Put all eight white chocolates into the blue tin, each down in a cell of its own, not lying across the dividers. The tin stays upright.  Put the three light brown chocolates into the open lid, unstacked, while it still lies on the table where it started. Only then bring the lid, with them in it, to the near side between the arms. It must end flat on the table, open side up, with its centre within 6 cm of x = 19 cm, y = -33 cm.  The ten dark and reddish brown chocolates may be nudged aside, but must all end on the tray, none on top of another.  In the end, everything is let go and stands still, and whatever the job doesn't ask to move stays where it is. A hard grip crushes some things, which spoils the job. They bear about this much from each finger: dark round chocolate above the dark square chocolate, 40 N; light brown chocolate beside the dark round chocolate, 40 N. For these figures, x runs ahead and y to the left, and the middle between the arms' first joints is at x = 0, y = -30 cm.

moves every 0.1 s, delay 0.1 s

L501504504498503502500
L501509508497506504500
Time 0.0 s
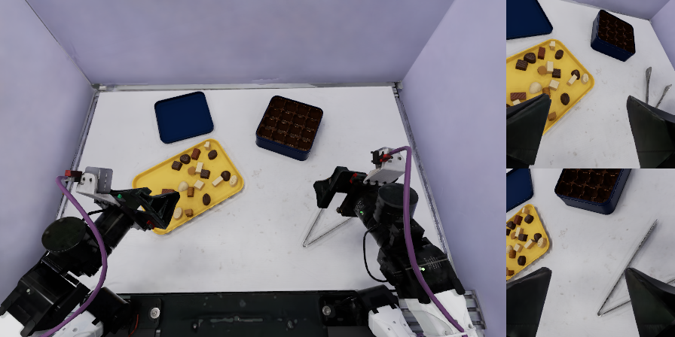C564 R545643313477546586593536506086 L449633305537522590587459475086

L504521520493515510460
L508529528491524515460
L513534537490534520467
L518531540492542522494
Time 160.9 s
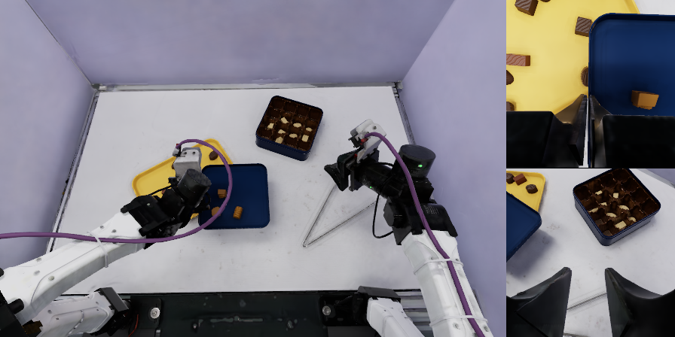C564 R546644329443539573579500561038 L463671315501572570600495503002

L521504439502496498498
L515509446502496498498
L511512453502495498498
L503521471502493498498
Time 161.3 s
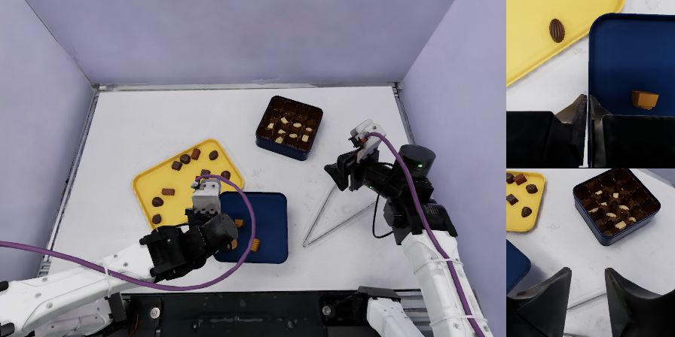C564 R546644329443539573579500561038 L475672296506572569600494497002

L496530484502493500498
L491537494502493502498
L493536500503494502498
L499528502504496500498
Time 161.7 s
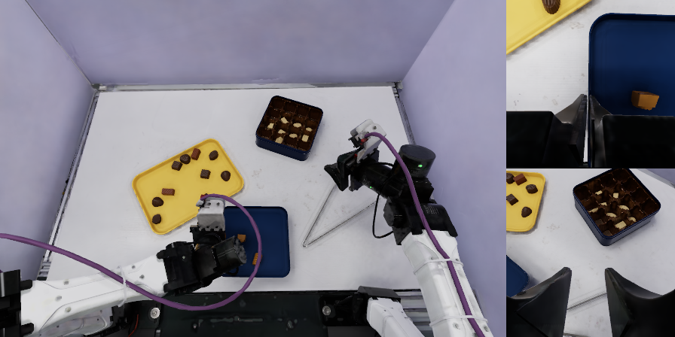C564 R546644329443539573579500561038 L475681289501573568600498500002

L501522503504497499498
L501518503504497500498
L500517502504498501498
L499516502504498501498
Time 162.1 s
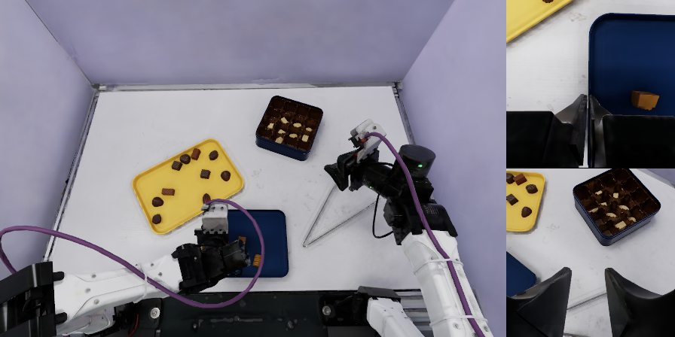C564 R546644329443539573579500561038 L475688289498573568600501502002

L498514501504498501498
L495510500503498501498
L493508499503499502498
L490506497502499502498
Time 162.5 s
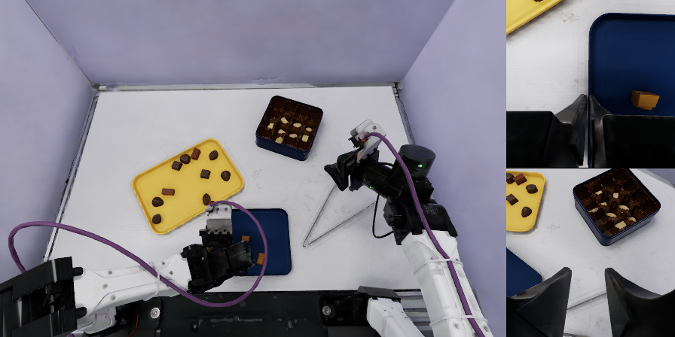C564 R546644329443539573579500561038 L477691291498572569600500503002

L490506497502499503498
L489506497502499503498
L489506497501499503498
L490505498501500503498
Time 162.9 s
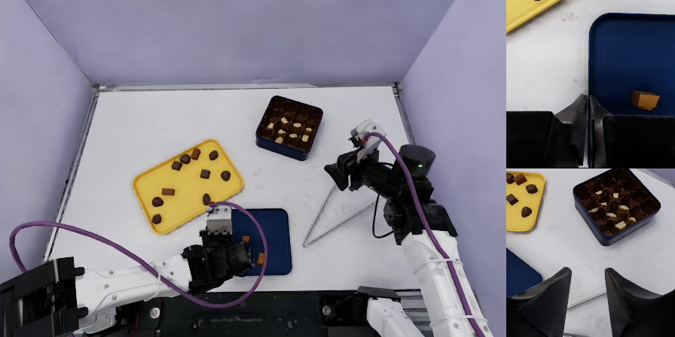C564 R546644329443539573579500561038 L477692290498571570600499504002

L490503499501500504498
L491502499501500504498
L491501499501501504498
L491501499500501505498
